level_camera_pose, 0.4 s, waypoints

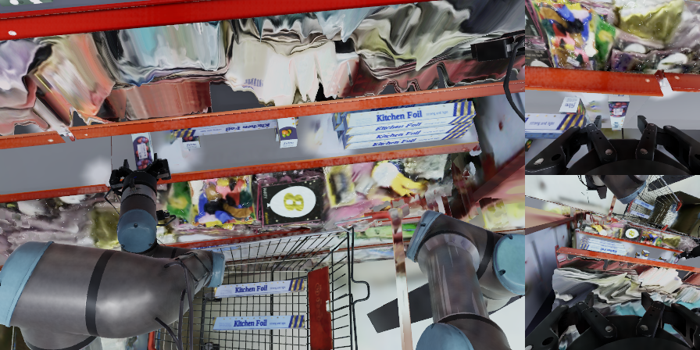R 378 683 483, -22 85 48, -94 -7 -32, 87. L -303 1168 481, -18 62 77, -97 0 -22, 70. Camera 1226, 0 94 35, 100 0 0
R594671371478585548406493468087 L424792370482562577403500478070

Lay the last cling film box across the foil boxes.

R594671371477585548406493468087 L422804381482562577403500478070
